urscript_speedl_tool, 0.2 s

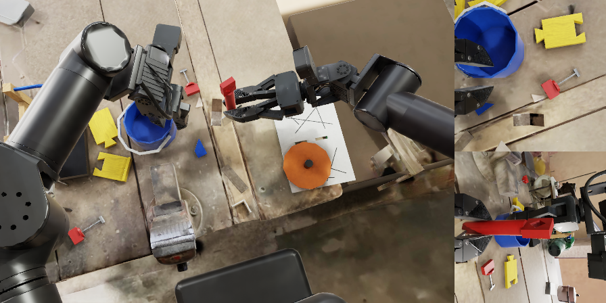R 6 793 303, -94 33 -11, -8 12 99, 21. L -128 819 280, 0 100 0, 99 1 -15, 31. Camera 890, 0 97 25, 100 0 0

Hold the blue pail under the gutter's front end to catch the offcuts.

speedl(in_tool([0.000, 0.000, 0.000, 0.00, 0.00, 0.00]), a=5) # right
rq_move(255) # right
speedl(in_tool([-0.002, -0.001, 0.022, 0.00, 0.00, 0.00]), a=5) # left
rq_move(191) # left
